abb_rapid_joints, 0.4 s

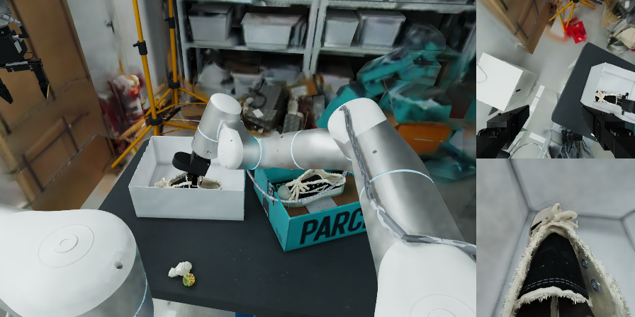R joints -120 -2 -8 57 -43 45 24, 811 336 47, -10 39 -91, 97 25 0, 0. L joints 91 85 -39 61 108 -35 -89, 714 721 425, 1 -3 -100, 46 -89 3, 84. Camera 64 5 830, 77 15 -63, 19 -98 0
T_ROB_R: MoveAbsJ [-120.5,-2.0,-7.7,57.3,-42.6,44.8,23.8], vmax, fine, tool0;
T_ROB_R: g_MoveTo 0.0;
T_ROB_L: MoveAbsJ [90.6,84.5,-39.1,61.5,107.9,-34.7,-88.8], vmax, fine, tool0;
T_ROB_L: g_MoveTo 84.4;

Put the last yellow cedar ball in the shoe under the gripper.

T_ROB_R: MoveAbsJ [-119.4,0.2,-7.4,59.0,-43.9,43.6,24.2], vmax, fine, tool0;
